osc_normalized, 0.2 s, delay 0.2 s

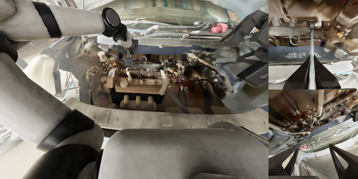R 326 -246 60, 79 3 -61, 27 88 39, 89. L 593 87 -56, 72 -1 -69, 1 100 0, 10. Base. Camera 65 62 158, 68 -1 -73, 0 -100 1

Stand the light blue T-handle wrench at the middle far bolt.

[0.000, 0.000, 0.000, 0.000, 0.000, 0.000, -0.99, -0.001, -0.005, -0.011, 0.010, 0.021, 0.002, 1.00, 0.000, 0.000, 0.000]
